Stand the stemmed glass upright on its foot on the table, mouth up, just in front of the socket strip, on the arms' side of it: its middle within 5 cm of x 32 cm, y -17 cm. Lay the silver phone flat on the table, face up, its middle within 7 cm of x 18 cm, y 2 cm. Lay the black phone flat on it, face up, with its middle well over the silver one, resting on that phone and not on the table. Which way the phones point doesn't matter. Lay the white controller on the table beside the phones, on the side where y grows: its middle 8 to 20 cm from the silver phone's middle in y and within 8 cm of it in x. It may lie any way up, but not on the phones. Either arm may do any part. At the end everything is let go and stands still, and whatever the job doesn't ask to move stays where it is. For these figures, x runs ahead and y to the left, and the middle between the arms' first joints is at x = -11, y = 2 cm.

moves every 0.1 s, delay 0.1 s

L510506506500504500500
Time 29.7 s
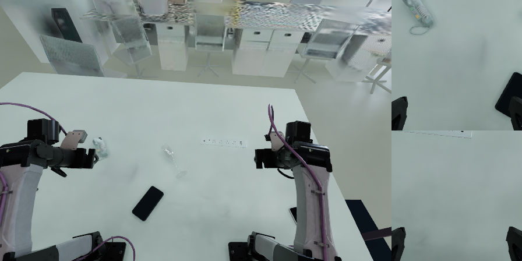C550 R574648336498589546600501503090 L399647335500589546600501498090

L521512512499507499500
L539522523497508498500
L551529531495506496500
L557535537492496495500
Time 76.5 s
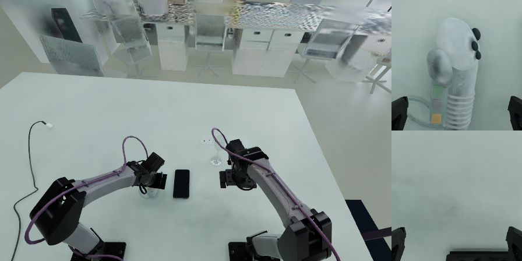C550 R546683323500600503600500501089 L455705338504596529599499489089

L493447486497499502500
L492460487496499503500
L492467489497499502500
L493477491
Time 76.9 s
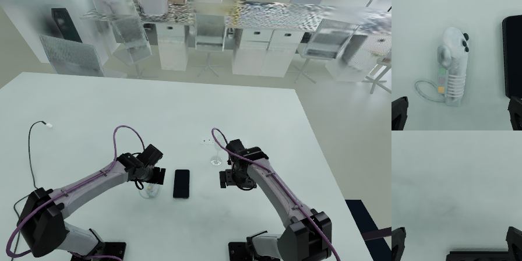C550 R546683323500600503600500501089 L455689336504596529599499489089

L495483494
L497487496
L499488499
L500488501
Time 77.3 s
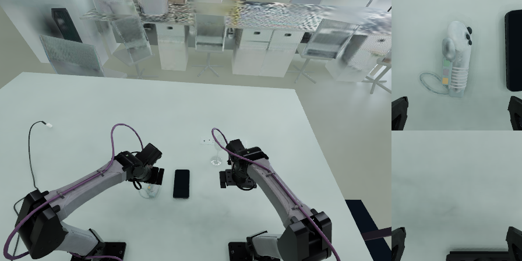C550 R546683323500600503600500501089 L454688335503596527599500490089

L501487501
L501489501
L500492501
L500497500
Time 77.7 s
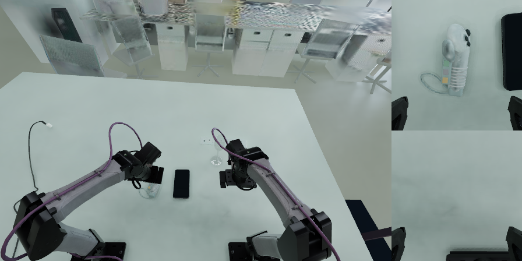C550 R546683323500600503600500501089 L454685335504596529599499490089

hold
hold
hold
hold
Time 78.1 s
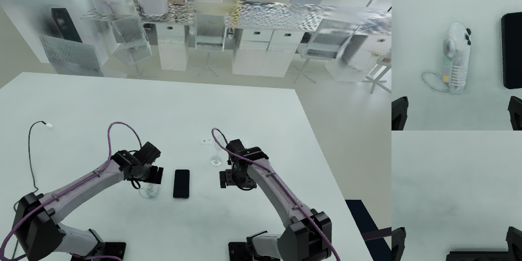C550 R546683323500600503600500501089 L454685335504596528599499490089

hold
hold
hold
hold
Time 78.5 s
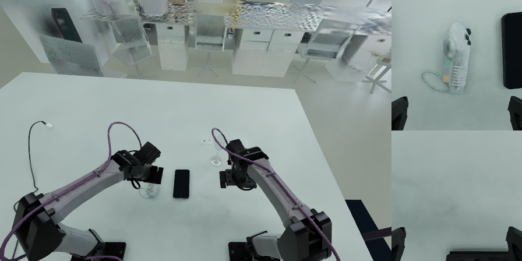C550 R546683323500600503600500501089 L454685335504596528599499490089

hold
hold
hold
hold
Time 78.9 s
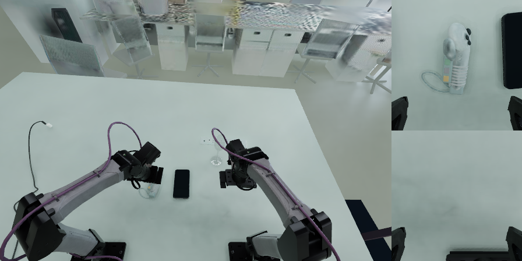C550 R546683323500600503600500501089 L454685335504596528599499490089

hold
hold
